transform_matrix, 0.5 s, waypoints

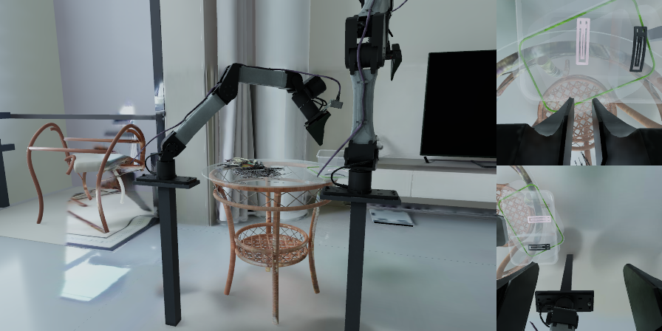R 265 -351 343, 59 -3 -81, 0 -100 4, 87. L 294 -173 118, 2 -62 -79, -100 -7 3, 18. Camera -959 -281 252, 94 29 -18, 30 -95 0
right matrix: 0.809 -0.003 0.588 0.265 0.021 -0.999 -0.034 -0.351 0.588 0.040 -0.808 0.343; gripper: 0.087
left matrix: 0.067 -0.998 0.020 0.294 -0.784 -0.065 -0.617 -0.173 0.617 0.026 -0.787 0.118; gripper: 0.018

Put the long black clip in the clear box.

right matrix: 0.809 -0.005 0.588 0.264 0.021 -0.999 -0.037 -0.351 0.588 0.042 -0.808 0.342
left matrix: 0.016 -0.999 0.048 0.342 -0.752 -0.043 -0.658 -0.126 0.659 -0.026 -0.752 0.148
